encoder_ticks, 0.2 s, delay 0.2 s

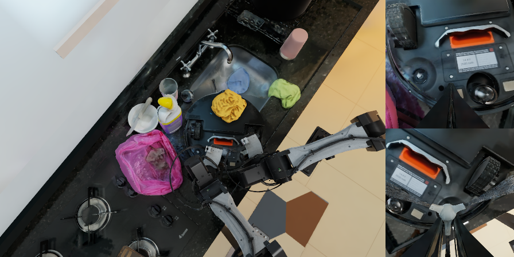R joints 58 95 67 -60 23 83, 213 -35 255, 35 -18 -92, -44 -90 1, 19. L joints -19 94 52 -21 25 40, 321 61 226, 25 -54 -80, -91 -42 -1, 0. Camera 297 198 1135, 16 -21 -96, -79 -61 0
2706,3127,2812,1360,2312,2995,19,1830,3117,2644,1810,2336,2503,0

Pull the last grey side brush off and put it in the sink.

2705,3104,2832,1352,2325,2993,0,1826,3143,2622,1809,2311,2500,0
